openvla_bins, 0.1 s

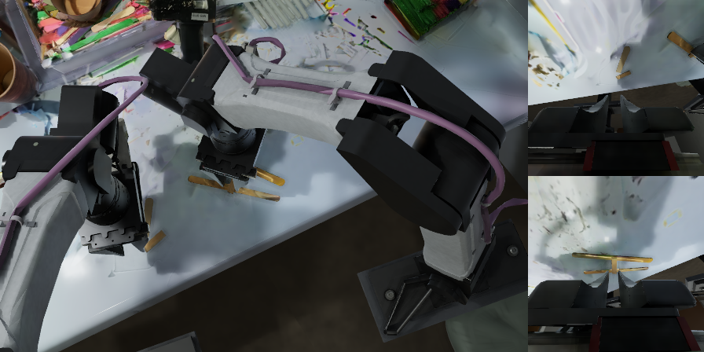R -45 3 862, 6 25 97, 95 30 -14, 18. L -175 87 802, 4 25 97, 98 -20 1, 23. Camera 853, -4 -24 -97

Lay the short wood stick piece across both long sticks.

133 124 124 129 129 135 53 131 126 131 127 123 106 151
